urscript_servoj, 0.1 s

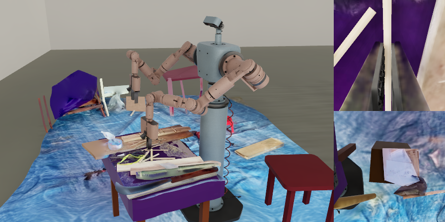R joints -52 64 90 -104 32 138 8, 435 -421 186, 5 0 -100, 1 -100 0, 82. L joints -131 -114 156 -47 -29 83 -79, 462 25 13, 2 -5 -100, 27 -96 5, 4. Camera 942 1679 882, -32 -88 -34, -94 34 0
servoj([-0.9145, 1.1205, 1.5793, -1.8150, 0.5525, 2.4003, 0.1415]) # right
rq_move(1) # right
servoj([-2.2915, -1.9850, 2.7232, -0.8244, -0.5068, 1.4497, -1.3706]) # left
rq_move(244) # left

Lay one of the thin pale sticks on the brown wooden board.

servoj([-2.2918, -1.9854, 2.7239, -0.8237, -0.5074, 1.4502, -1.3686]) # left
rq_move(255) # left
